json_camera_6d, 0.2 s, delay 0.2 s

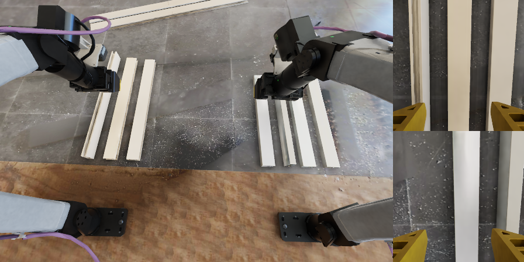R 226 -113 538, 1 7 100, 100 4 -1, 52. L -280 -137 536, 3 3 100, 100 1 -3, 53. Camera 578, -2 -36 -93
{"right": {"position": [0.226, -0.113, 0.538], "rotation": [0.040, -0.997, 0.073, 0.999, 0.039, -0.011], "gripper": 0.052}, "left": {"position": [-0.280, -0.137, 0.536], "rotation": [0.013, -0.999, 0.031, 0.999, 0.012, -0.029], "gripper": 0.053}}

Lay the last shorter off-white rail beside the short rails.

{"right": {"position": [0.227, -0.105, 0.535], "rotation": [0.037, -0.992, 0.118, 0.999, 0.034, -0.026], "gripper": 0.052}, "left": {"position": [-0.280, -0.138, 0.536], "rotation": [0.013, -0.999, 0.029, 0.999, 0.012, -0.029], "gripper": 0.052}}
